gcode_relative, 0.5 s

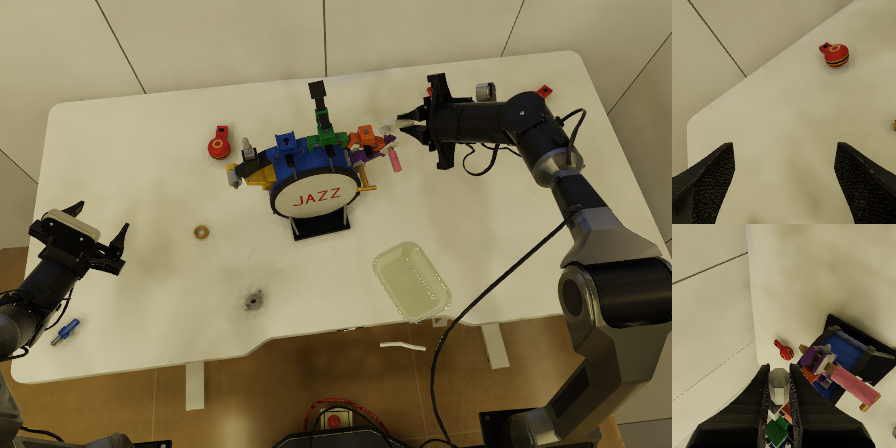R 483 -167 205, 53 58 -62, -70 -12 -70, 14. L 383 356 124, 88 -21 -42, -39 -83 -40, 73. Camera -7 -15 868, 43 -3 -90, -7 -100 -1

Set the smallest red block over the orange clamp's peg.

T1 G91 G1 X-0.3 Y-0.3 Z-0.1 A0.2 B0.2 C0.0 S0.0
T2 G91 G1 X-29.9 Y43.7 Z-34.7 A-8.9 B9.3 C14.3 S73.5
